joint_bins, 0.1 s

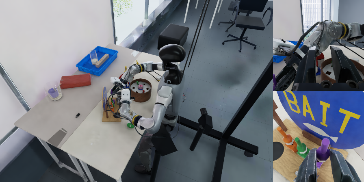R joints -74 -23 54 18 66 45 -1, 370 90 103, 46 65 -61, 81 -58 -1, 16. L joints -5 76 -19 -15 -79 -25 -52, 242 106 227, 33 -92 22, -94 -34 -2, 18. Camera -102 813 966, 26 -66 -70, -93 -38 1

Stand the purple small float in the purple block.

128 128 128 128 128 128 128 0 128 128 130 128 128 129 128 56
